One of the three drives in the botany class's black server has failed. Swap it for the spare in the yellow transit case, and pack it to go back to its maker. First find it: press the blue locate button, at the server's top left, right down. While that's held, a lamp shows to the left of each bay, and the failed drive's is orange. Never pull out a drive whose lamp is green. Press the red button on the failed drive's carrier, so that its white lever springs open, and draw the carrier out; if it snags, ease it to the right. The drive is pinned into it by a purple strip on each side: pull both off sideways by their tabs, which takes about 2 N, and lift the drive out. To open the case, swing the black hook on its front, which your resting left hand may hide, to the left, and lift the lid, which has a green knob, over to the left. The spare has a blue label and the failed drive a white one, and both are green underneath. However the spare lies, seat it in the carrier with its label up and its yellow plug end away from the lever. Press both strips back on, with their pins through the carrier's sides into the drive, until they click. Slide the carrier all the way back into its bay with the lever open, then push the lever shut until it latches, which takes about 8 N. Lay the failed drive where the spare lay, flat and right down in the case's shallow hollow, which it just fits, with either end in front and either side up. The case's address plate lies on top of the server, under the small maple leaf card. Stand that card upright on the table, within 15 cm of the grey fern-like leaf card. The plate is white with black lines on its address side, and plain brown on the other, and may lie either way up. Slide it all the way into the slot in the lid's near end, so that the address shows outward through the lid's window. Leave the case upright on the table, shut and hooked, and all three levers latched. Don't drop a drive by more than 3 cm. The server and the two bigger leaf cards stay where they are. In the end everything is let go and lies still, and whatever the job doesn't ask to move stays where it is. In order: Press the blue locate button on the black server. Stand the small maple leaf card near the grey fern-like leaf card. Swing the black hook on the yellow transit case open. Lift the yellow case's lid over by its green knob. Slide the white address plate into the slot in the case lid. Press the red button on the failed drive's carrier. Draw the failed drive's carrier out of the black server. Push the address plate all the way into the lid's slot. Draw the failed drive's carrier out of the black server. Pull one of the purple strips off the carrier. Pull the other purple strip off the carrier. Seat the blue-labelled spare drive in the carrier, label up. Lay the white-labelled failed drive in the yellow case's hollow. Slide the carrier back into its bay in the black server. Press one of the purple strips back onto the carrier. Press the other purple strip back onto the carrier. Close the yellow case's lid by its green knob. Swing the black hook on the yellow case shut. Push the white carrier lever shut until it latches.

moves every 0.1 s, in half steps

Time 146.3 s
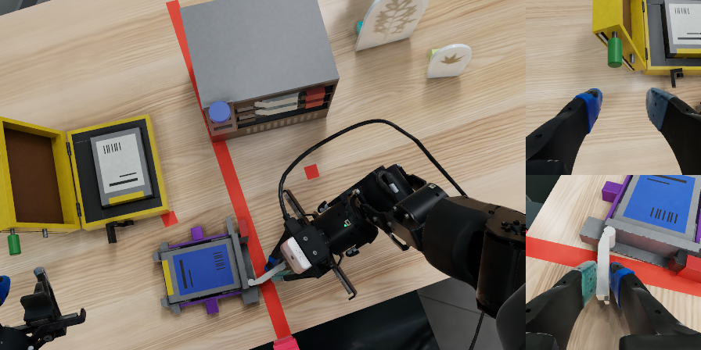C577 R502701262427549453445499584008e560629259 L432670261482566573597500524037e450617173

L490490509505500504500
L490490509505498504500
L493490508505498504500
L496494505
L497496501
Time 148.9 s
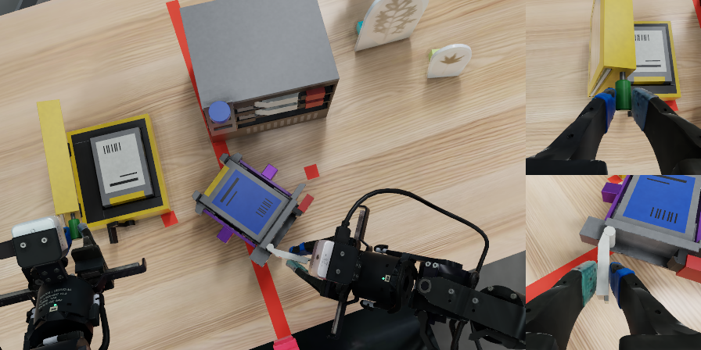C577 R510690269417551524527499596008e586623236 L448668274479563575597503525013e455626182

R499494504501522503493 L550522508
R503494510501532503493 L555530512
R501494509501524503493 L547528506
R501494504502524501493 L539536504
R502494511502532501493 L546544508
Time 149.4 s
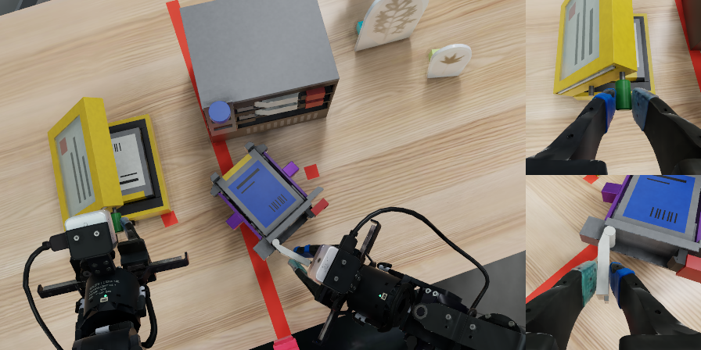C577 R512690270425550542548499588008e586623230 L459673277479563575597503524013e461630185

R499492508501524503493 L535538504
R502496507502524501493 L527544501
R505496517502532501493 L532556505
R500494513502524501493 L523546500
R499496515502524501493 L514544497
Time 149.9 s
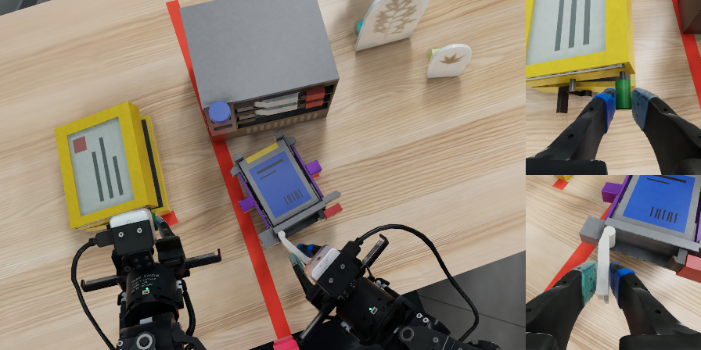C577 R513690271436551558567499574008e582625223 L467684278480563575597502524013e467634189

R502496524504532501493 L515548501
R502498529504538501493 L513550500
R505502527503540499493 L507542498
R503500516503524499493 L503524499498500499522
R500500506503506499493 L503510499498500499522
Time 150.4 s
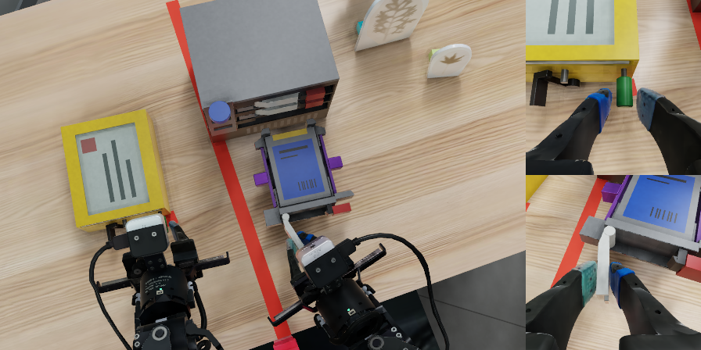C577 R514690276453550573584500554008e575628218 L468693278479564574597503525027e469635192

R501498503 L501500503501500498512
R501498503 L504498501
R501498504
R501496504
R502498505
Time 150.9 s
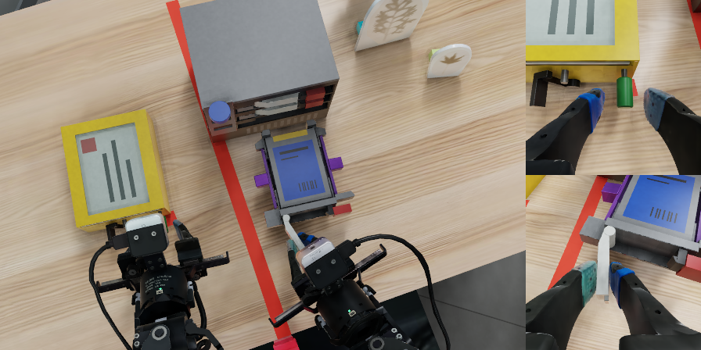C577 R514690275453550573584499555008e575628218 L468693278479564574597503525034e469635191

R501498504
hold
L504494478
L510488455
Re494500487 L484484445
Re492500487 L456480450
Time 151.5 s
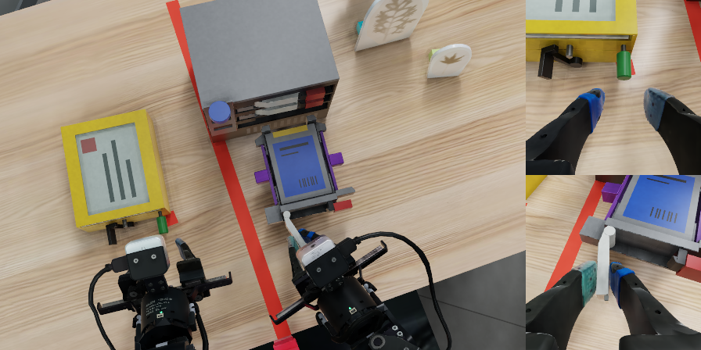C577 R514689277453549574584497555008e575628217 L468690271480565574597501525034e468632185

R501502496 L459484472
R500502494 L466486483
R498502495 L468488484
L456488482
L465488485
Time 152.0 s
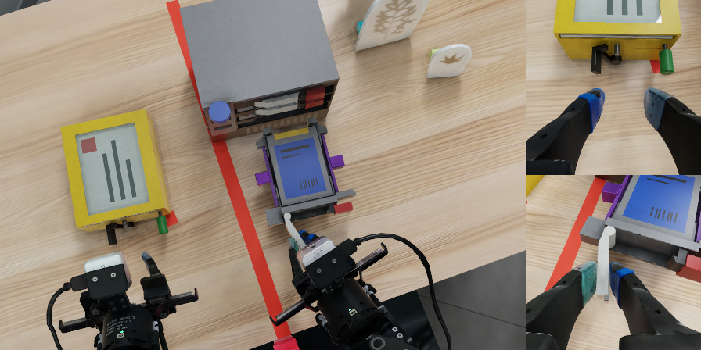C577 R514690276453550573584498555008e575628217 L459687266480564574597501525034e463629180

L475492487
L486494493e501496492
L489500500
L489506507
L489508507
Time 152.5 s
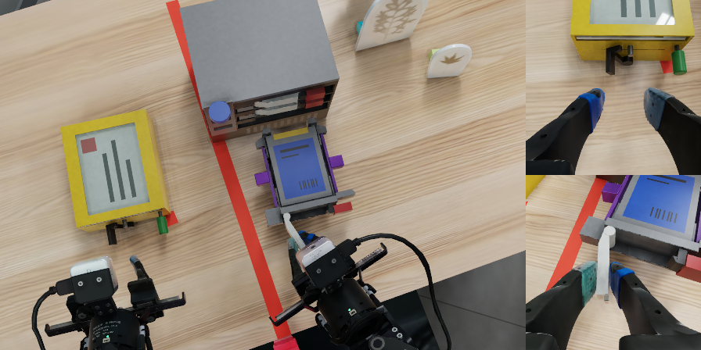C577 R514690276453550573584498555008e574628216 L455687266480564574597502525034e462628179

L487508508
L487508508
Re495498490 L487506506
Re495498490 L492502504
L496502501
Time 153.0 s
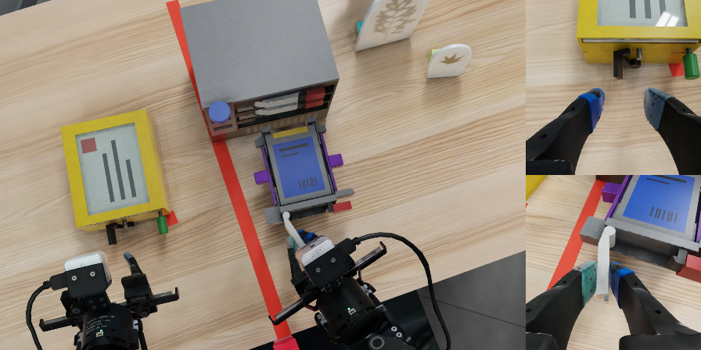C577 R514690276453549573584498555008e574628215 L453688267480564574597502525034e462629181

L497500501
hold
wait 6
R497500509 L493514512
R493502519497500501493 L489526526
R495500519 L490532533
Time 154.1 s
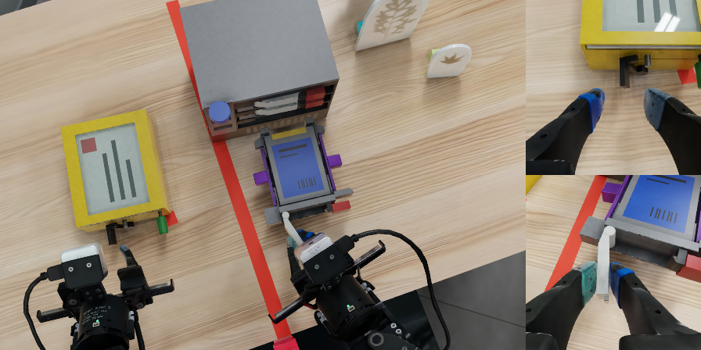C577 R514691277453551572583499555008e573629216 L451691270479564574597502525034e462630185

R497496514 L496532535
R498498506 L511514523
R499498504 L524498511
R499496504 L532492505
R498496506 L535492504
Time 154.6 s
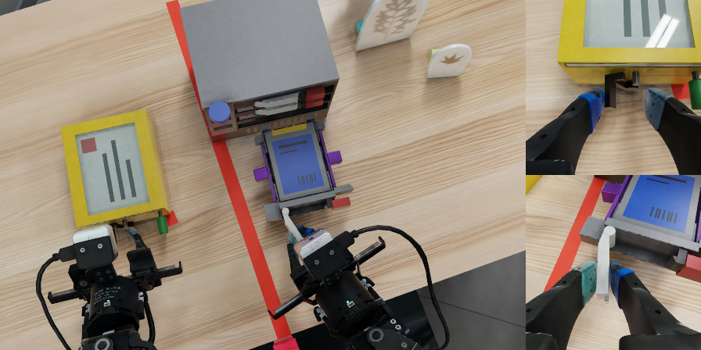C577 R514691278453551572584499555008e573629216 L454692275479564574597503525034e463633189

R499496504 L533494503
R499498504 L535496504
R499498502 L525500501
L514502497
L506492472
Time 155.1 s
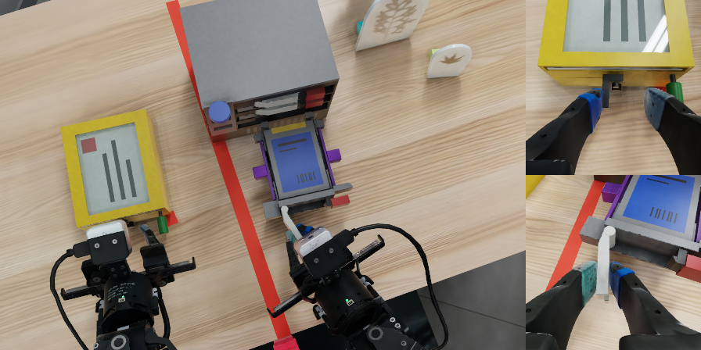C577 R514690278453550573584499555008e573629217 L458691276479563574597502526034e465633189

L503484450
L500490458
L496484469
L496474477
L494476475
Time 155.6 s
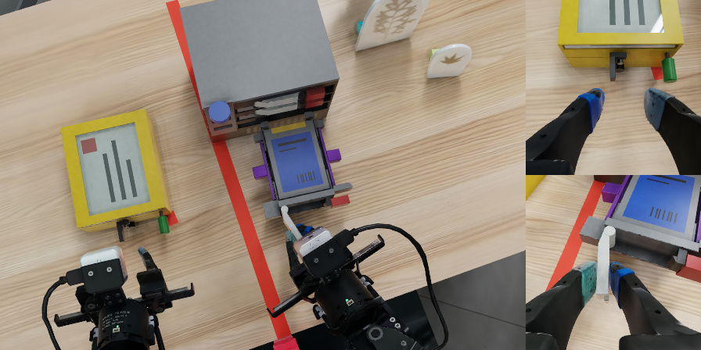C577 R514690278453550573584499555008e573629217 L458686268480564575597502524034e463629181

L496482477
L496486482
L497490484500502500500
L497490484
L497490484
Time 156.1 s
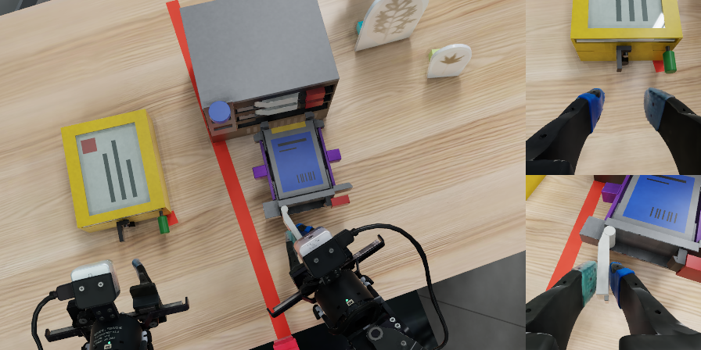C577 R513690278453550573584499555008e573629217 L457683264480564575597501524034e462626177

L498488487
L498492489
L498496493
L499500496
hold
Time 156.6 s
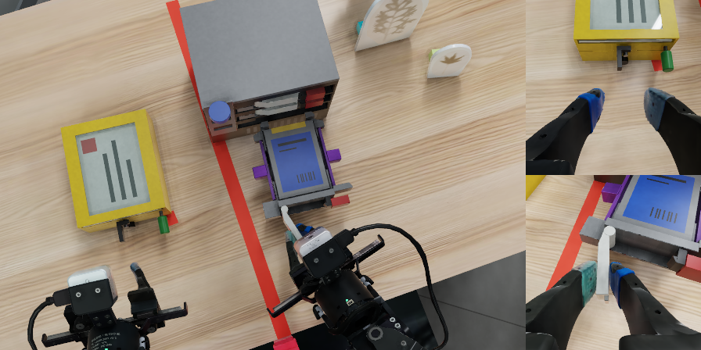C577 R513690278453550573584499555008e573629217 L457681263481563575597501524034e462625175

hold
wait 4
R498498499
R497496501
hold
hold
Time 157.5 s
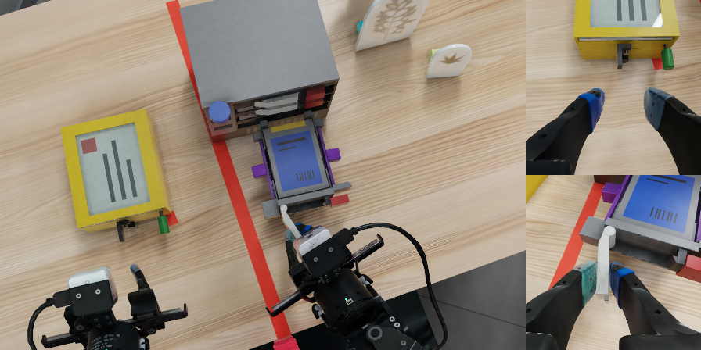C577 R513690279453550573584500555008e573629217 L457681262481564575597501524034e461625175

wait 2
R497500501502498501493
hold
R497500509
R496500518
R494500521
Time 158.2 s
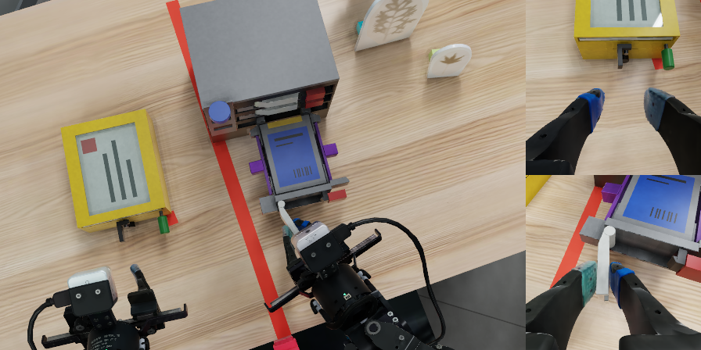C577 R512689280452550573583499555008e573630218 L457681262481564575597501524034e461625175

R497500520
R499500519
R499502519
R498502518
R499500519
